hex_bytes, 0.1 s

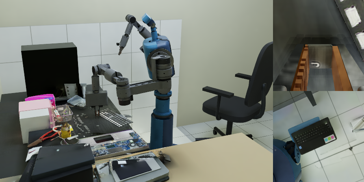R -139 560 2464, -36 93 -7, 5 9 99, 68. L -252 796 1750, 0 100 1, 98 0 17, 13. Base. Camera 819, 0 34 94, 100 0 0

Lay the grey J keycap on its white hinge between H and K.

8008008008008008000007F78447FD802801728DF7800800800
